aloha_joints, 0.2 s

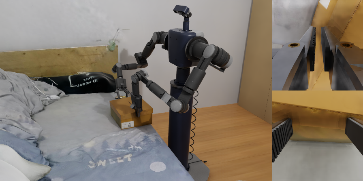R joints -86 45 79 -102 89 76 -83, 399 -252 108, 10 72 -69, 98 3 17, 66. L joints -119 -90 145 -98 -44 101 -87, 388 64 112, -18 -33 -93, 36 -90 25, 7. Camera 982 1679 926, -32 -88 -34, -94 34 0
[-2.077, -1.575, 2.531, -1.705, -0.768, 1.754, -1.521, 0.10, -1.499, 0.778, 1.375, -1.779, 1.548, 1.324, -1.456, 0.89]

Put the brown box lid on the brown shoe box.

[-2.059, -1.566, 2.549, -1.728, -0.736, 1.739, -1.524, 0.14, -1.525, 0.778, 1.382, -1.784, 1.543, 1.296, -1.487, 0.88]
